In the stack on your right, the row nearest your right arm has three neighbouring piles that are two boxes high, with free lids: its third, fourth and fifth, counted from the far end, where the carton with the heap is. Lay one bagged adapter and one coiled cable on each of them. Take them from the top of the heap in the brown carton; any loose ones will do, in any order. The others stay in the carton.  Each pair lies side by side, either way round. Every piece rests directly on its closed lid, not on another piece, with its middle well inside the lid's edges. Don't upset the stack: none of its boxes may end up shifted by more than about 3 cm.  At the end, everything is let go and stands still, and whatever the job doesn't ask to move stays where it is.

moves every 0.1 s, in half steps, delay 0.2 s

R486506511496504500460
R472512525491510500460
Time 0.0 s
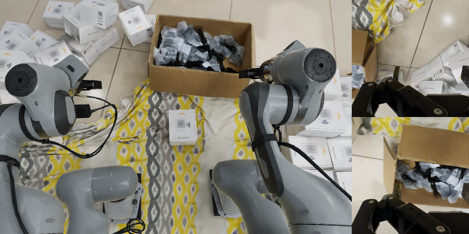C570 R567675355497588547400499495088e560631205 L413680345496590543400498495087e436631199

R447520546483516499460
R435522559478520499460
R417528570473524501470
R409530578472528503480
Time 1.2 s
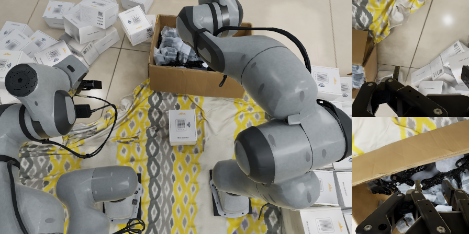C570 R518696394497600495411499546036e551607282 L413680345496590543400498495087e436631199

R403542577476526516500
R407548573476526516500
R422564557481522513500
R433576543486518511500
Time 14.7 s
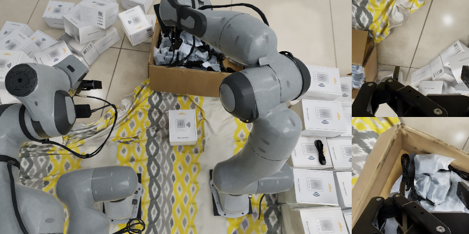C570 R482719419466594494469494595076e548621314 L413680345496590543400498495087e436631199

R491556500
R492522503
R498508504
hold
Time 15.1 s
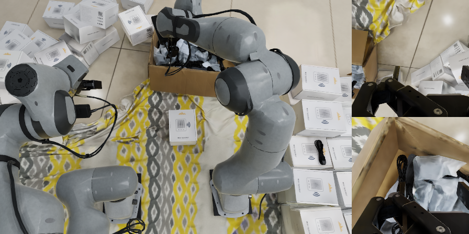C570 R481730419466594495469494595076e547625319 L413680345496590543400498495087e436631199

hold
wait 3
R492528499
R482552496
R475566498
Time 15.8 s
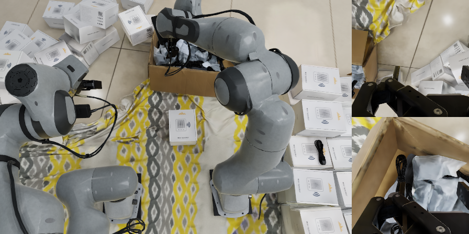C570 R481731419466594495469494595076e546626321 L413680345496590543400498495087e436631199

R477560498
R487538501
R491528500
R491520500
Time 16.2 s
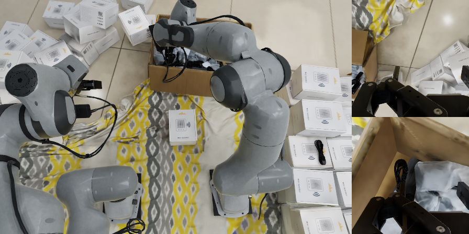C570 R477743418465594495468494595076e545630324 L413680345496590543400498495087e436631199

R491520500
R495514502
R498506504
R500498504500500500460
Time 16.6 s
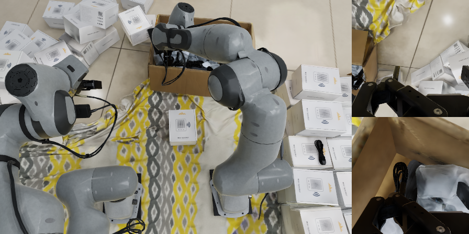C570 R475747417466594495469494595076e544632325 L413680345496590543400498495087e436631199

R499498502500500500460
R500498500500500500460
R500500500500500500460
R500500500500500500460
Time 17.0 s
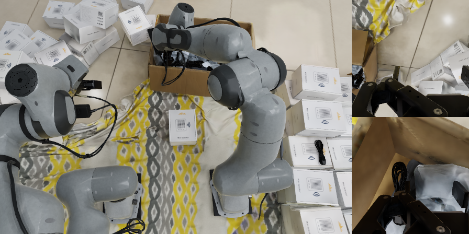C570 R475747418465594495469494595061e544632326 L413680345496590543400498495087e436631199

R500500500500500500460
R504488502500500500460
R508474501
R513454501
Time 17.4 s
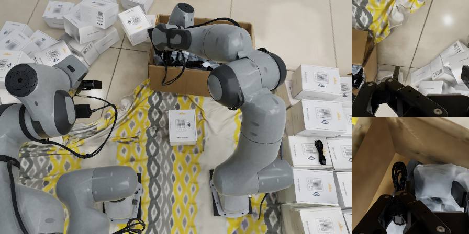C570 R475747418465594495469493595061e544631325 L413680345496590543400498495087e436631199

R513442499
R513426495
R514412493
R510414487
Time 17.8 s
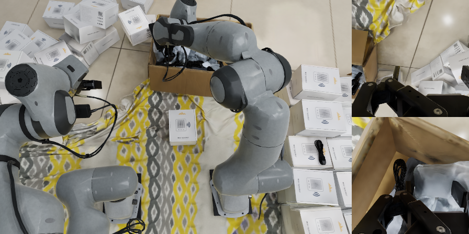C570 R478736418466594495468493595061e545627321 L413680345496590543400498495087e436631199

R503426484
R497466488
R498490495
R499504497
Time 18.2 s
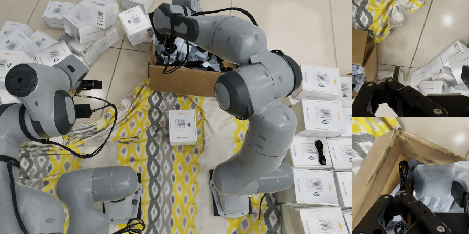C570 R479721416466594495468493595061e546622316 L413680345496590543400498495087e436631199

hold
hold
hold
R501466492500502500490
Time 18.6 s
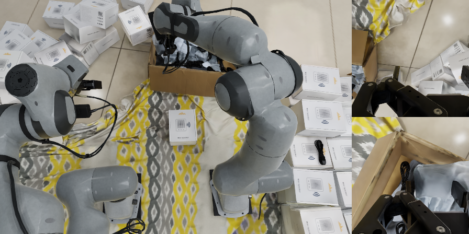C570 R479722416466594495469494595061e546621315 L413680345496590543400498495087e436631199

R504434482501502498490
R530406456500506496490
R554406441499508493490
R587432427501508494490
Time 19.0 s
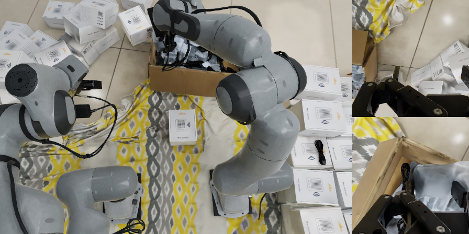C570 R480710413467594496470494595061e548617307 L413680345496590543400498495087e436631199

R599452424500508496490
R610478419500508496490
R612484420500506496490
R612488420502506496490
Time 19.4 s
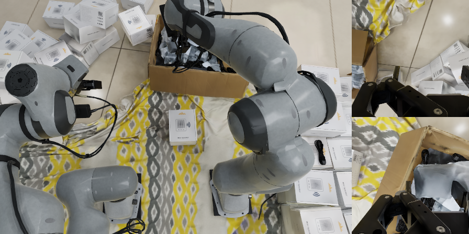C570 R500698398471596498476495597061e551608287 L413680345496590543400498495087e436631199

R613490421501506498490
R613492421501506498490
R613492423500506496490
R611490422500508496490
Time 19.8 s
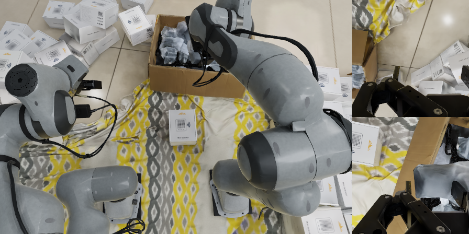C570 R521696384473596500480495598061e553604268 L413680345496590543400498495087e436631199

R613490421500508496490
R613490421500506496490
R615492422500506496490
R613490423500506496490
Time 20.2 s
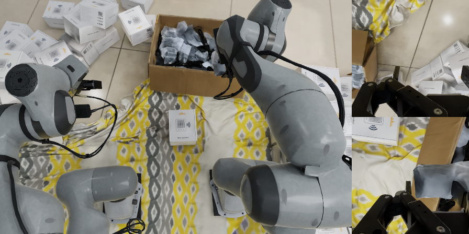C570 R544694368476597501486495599061e553606250 L413680345496590543400498495087e436631199

R615492424500506496490
R613490423500506496490
R613490423500506496490
R613490421500506496490
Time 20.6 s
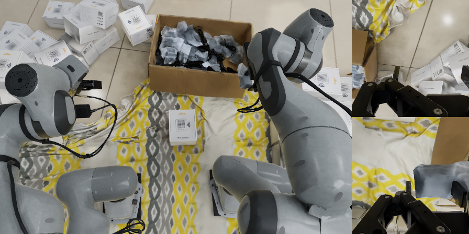C570 R571692351479598503491495599061e550610236 L413680345496590543400498495087e436631199

R613490421498506495490
R613490423498506495490
R613490423498506495490
R611490418500506496490
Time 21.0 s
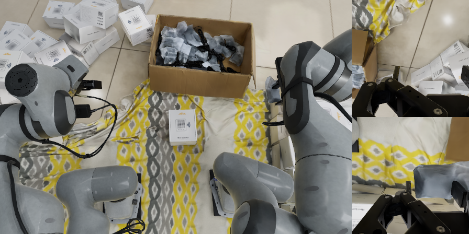C570 R595690335483598503496496600061e547614229 L413680345496590543400498495087e436631199

R606490413500506496490
R597490405500506496490
R589492397498506495490
R568504386497506497490
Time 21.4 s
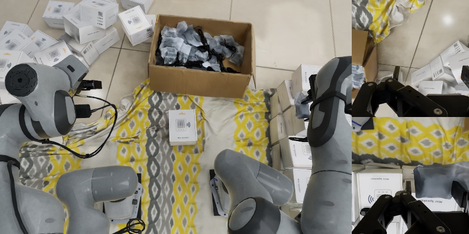C570 R614688320486599504500496600061e544615227 L413680345496590543400498495087e436631199

R551514378497506497490
R530550406
R519578436500502496490
R509604475
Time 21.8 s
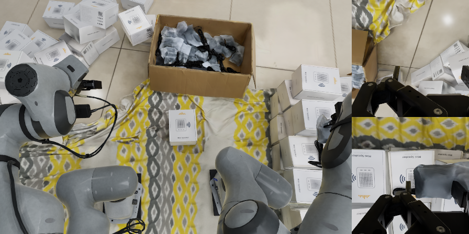C570 R628690297488599504505497600061e539618224 L413680345496590543400498495087e436631199

R505604489
R504598495
R507594499
R504570500
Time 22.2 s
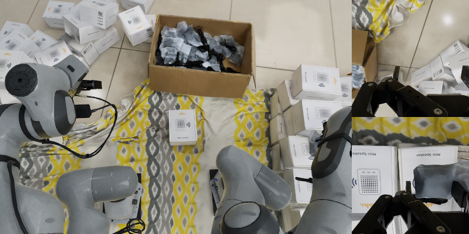C570 R629710291490599504505497600061e537619223 L413680345496590543400498495087e436631199

R503548499
R503528497
R503526497
R503516497
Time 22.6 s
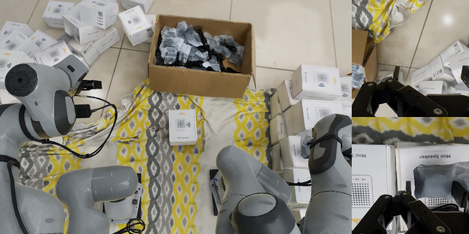C570 R629723291490599504505497600061e541616227 L413680345496590543400498495087e436631199

R503506497
R503498497500500500520
R503498499500500500520
R501500498500500500520
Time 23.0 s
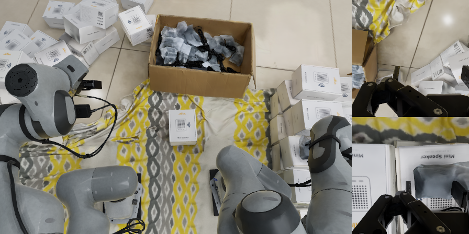C570 R629725291490599504505497600061e542615228 L413680345496590543400498495087e436631199

R501500498499500502513
hold
hold
hold
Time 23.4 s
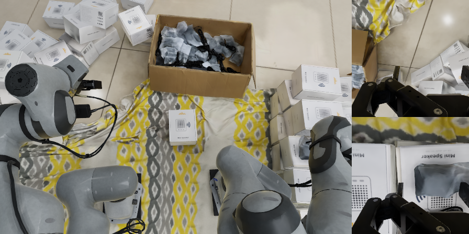C570 R630725291490599504505497600081e542615228 L413680345496590543400498495087e436631199

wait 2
R499474502
R499448502
R497406501
R496388500
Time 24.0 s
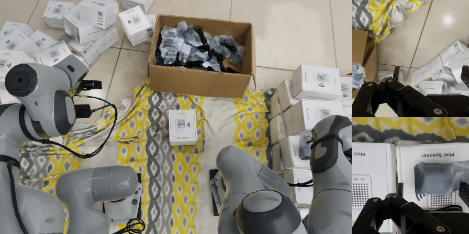C570 R630721291489599504505497600081e541616227 L413680345496590543400498495087e436631199

R490376522500504500460
R482374545502506501460
R470410587504508502460
R462442612504512500460
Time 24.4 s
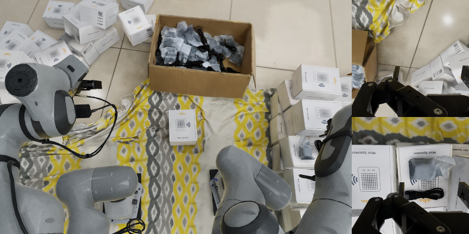C570 R629697296490599505508496600068e538618224 L413680345496590543400498495087e436631199

R454484628504514500470
R454496633504516500480
R453506630506516501489
R452510629507514499500
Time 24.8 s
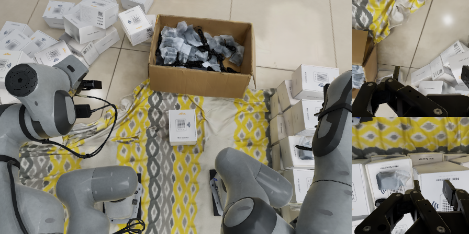C570 R619689320490599510517492598029e542615229 L413680345496590543400498495087e436631199

R449514631507514499500
R450514629505516498500
R450516629505516498500
R449518631505514498500
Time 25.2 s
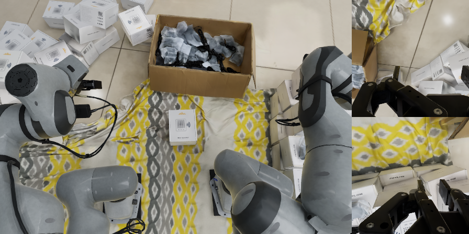C570 R609692347492599515528488595028e548610239 L413680345496590543400498495087e436631199

R451518627507514499500
R450518629507516499500
R450518629505516498500
R450518629505514498500
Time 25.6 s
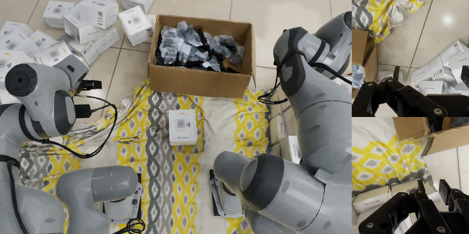C570 R598696374495598520538483591028e553605255 L413680345496590543400498495087e436631199

R452516629505514498500
R452516629507516499500
R450516629505516498500
R452518629506514496500
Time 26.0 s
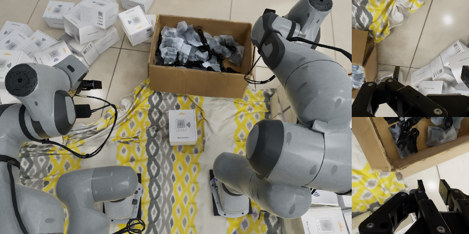C570 R588699397497597524546480587028e557605271 L413680345496590543400498495087e436631199

R454528628504514495500
R455538627506514496500
R462560610503512497500
R470572594503510497500
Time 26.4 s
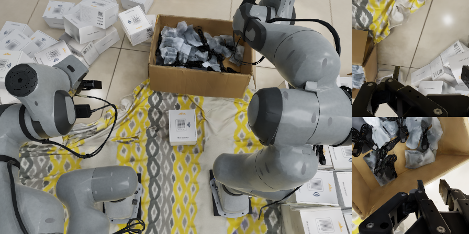C570 R578705423502596528554476580028e562609292 L413680345496590543400498495087e436631199

R486594562503506497500
R495604541
R505606519
R504594515
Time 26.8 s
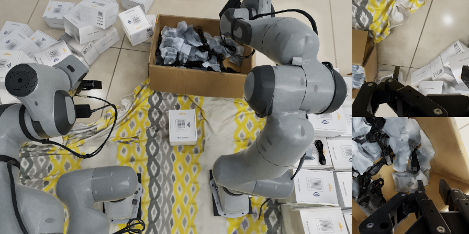C570 R572726440505595529558474577028e564619312 L413680345496590543400498495087e436631199

R502568510
R500548509
R502518505
R503502503
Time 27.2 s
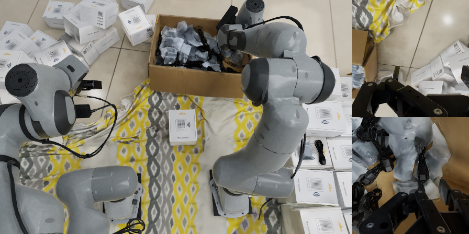C570 R572742442505595530558473577028e565625320 L413680345496590543400498495087e436631199

R501494503
R500496500
hold
hold
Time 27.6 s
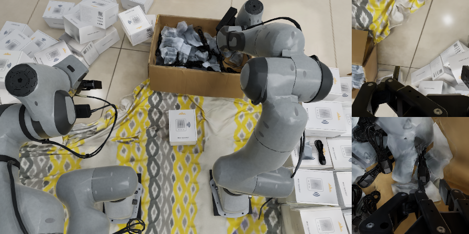C570 R572742443505595530558473577028e565626321 L413680345496590543400498495087e436631199

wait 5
R500524509
R502550521
R503566528
R503560528
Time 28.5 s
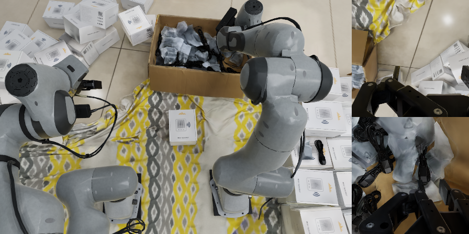C570 R572746443505595530558473577028e565628323 L413680345496590543400498495087e436631199

R503536519
R500526515
R501522512
R501524512
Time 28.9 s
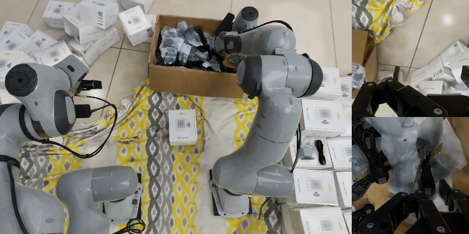C570 R573756447505595530558473577028e566635329 L413680345496590543400498495087e436631199

R502514510
R501504507
R501498503500502500472
R500500500500502500472
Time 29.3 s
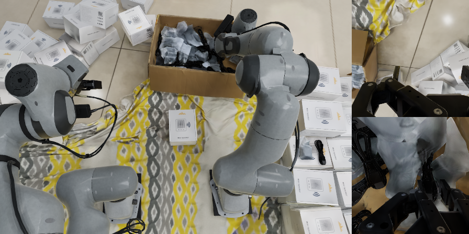C570 R573759448505595530558473576028e566637331 L413680345496590543400498495087e436631199

R501500503500500500475
R504500506502500501481
R504500506502500501482
R502500505502500501482
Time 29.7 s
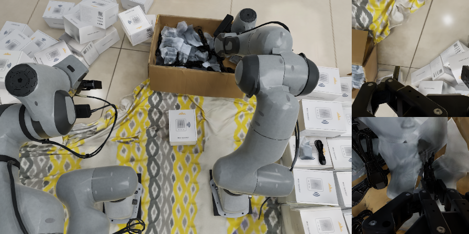C570 R573759448505595529559473576019e565637330 L413680345496590543400498495087e436631199

R512492499
R521486492
R526472485
R518462484
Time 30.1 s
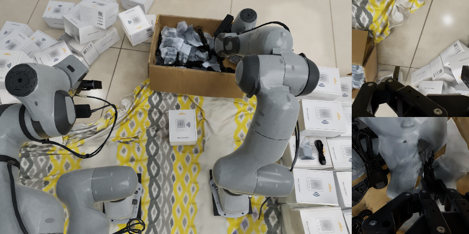C570 R573758447505595530559473576019e566636330 L413680345496590543400498495087e436631199

R507440484
R499424482
R492408479
R493406477
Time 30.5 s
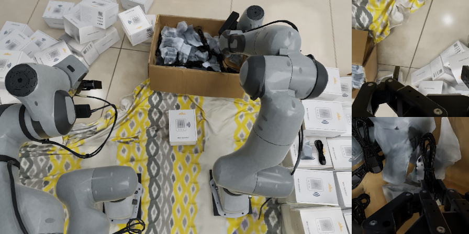C570 R577747445506595531559472576018e566629324 L413680345496590543400498495087e436631199

R496418479
R495432481
R494468489
R494492493
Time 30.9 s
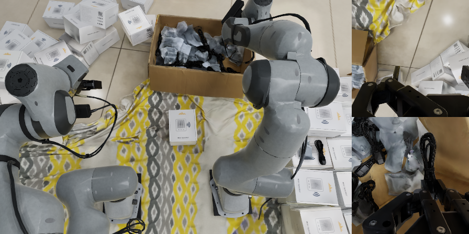C570 R577729442506595531559472576018e565621316 L413680345496590543400498495087e436631199

R497508497
R496504498
R496500498
R494500499
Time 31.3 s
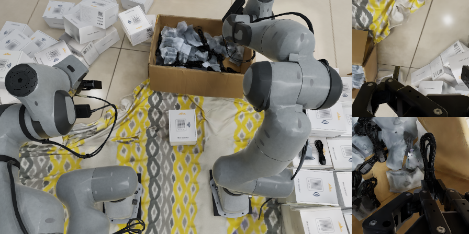C570 R577728441505595530559472576018e564620314 L413680345496590543400498495087e436631199

R496502498
hold
hold
hold
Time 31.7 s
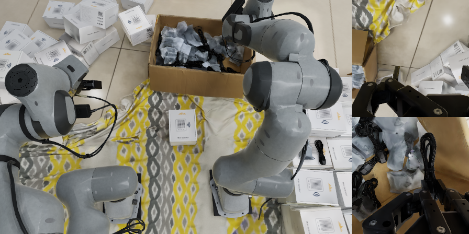C570 R576728441505595530559473576018e564619312 L413680345496590543400498495087e436631199

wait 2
R501464494497504501490
R502430486497508503490
R509392460494514504490
R515388437491518505490
R530408408491520505490
R536426389491520505490
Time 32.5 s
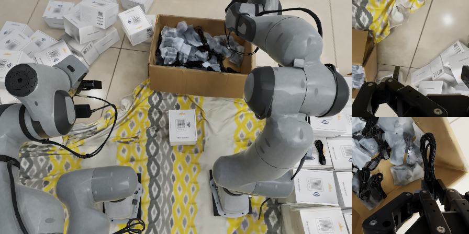C570 R578709434505596526566477571018e563614303 L413680345496590543400498495087e436631199

R546456372493520506490
R545470369493518506490
R547484368495518507490
R549486369495516507490
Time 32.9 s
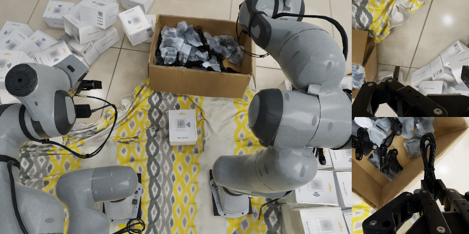C570 R586698413504598520576484563018e561607286 L413680345496590543400498495087e436631199

R550488367495516507490
R548486366494516508490
R547486368495516507490
R547486368497516507490
